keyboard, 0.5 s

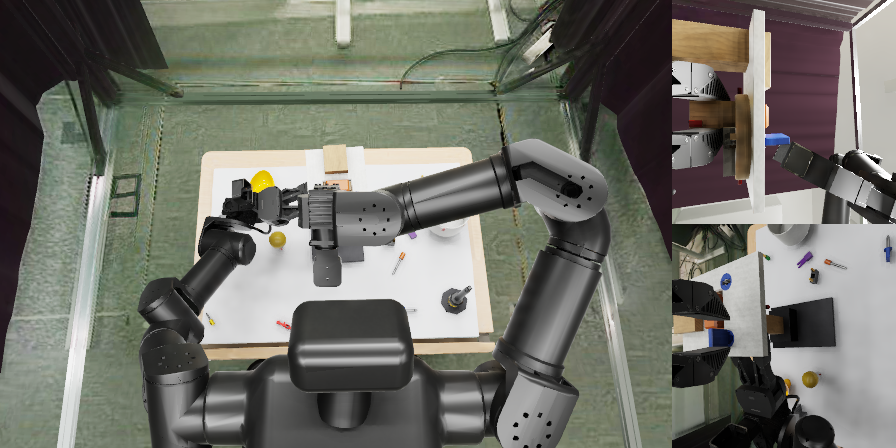R -21 963 393, 0 88 48, -100 1 -2, 32. L 0 1045 441, 93 -35 6, 7 0 -100, 28. Camera 1334, 1 94 34, 100 -1 0

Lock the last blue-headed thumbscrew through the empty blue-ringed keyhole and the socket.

R> d60 f5 s34 k1 q14 l2 L> x14
